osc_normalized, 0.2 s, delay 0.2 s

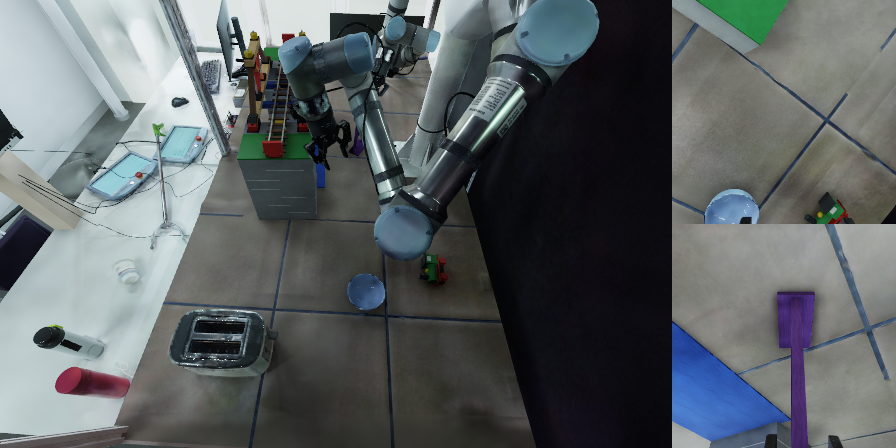R 278 -136 238, 30 57 -76, -88 47 0, 37. L 407 482 428, -30 4 -95, -77 -60 22, 62. Camera 384 1118 1019, 2 -57 -82, -100 -5 1

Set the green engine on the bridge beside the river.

[0.000, 0.000, 0.000, 0.000, 0.000, 0.000, 0.16, 0.005, -0.001, 0.001, 0.003, 0.003, -0.001, -0.42]
